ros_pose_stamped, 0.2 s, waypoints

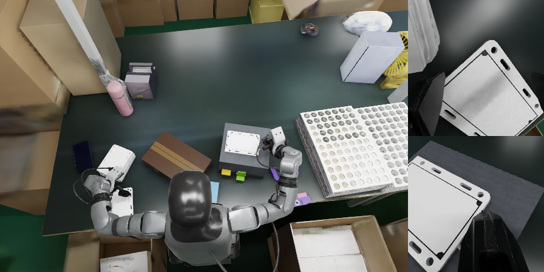R 342 -289 175, 73 39 -56, 39 -91 -12, 0. L 196 347 39, 8 -33 -94, -53 -81 24, 80. Camera -131 -30 1120, 47 0 -88, -5 -100 -2
right_pose: {position: {x: 0.3425, y: -0.2889, z: 0.1747}, orientation: {x: -0.870, y: -0.148, z: -0.446, w: 0.147}}
right_gripper: {position: 0.0000}
left_pose: {position: {x: 0.1959, y: 0.3473, z: 0.0388}, orientation: {x: 0.949, y: -0.264, z: 0.087, w: 0.152}}
left_gripper: {position: 0.0798}

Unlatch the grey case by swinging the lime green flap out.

right_pose: {position: {x: 0.3425, y: -0.2889, z: 0.1747}, orientation: {x: -0.871, y: -0.147, z: -0.446, w: 0.146}}
left_pose: {position: {x: 0.1995, y: 0.3561, z: 0.0419}, orientation: {x: 0.945, y: -0.284, z: 0.076, w: 0.142}}
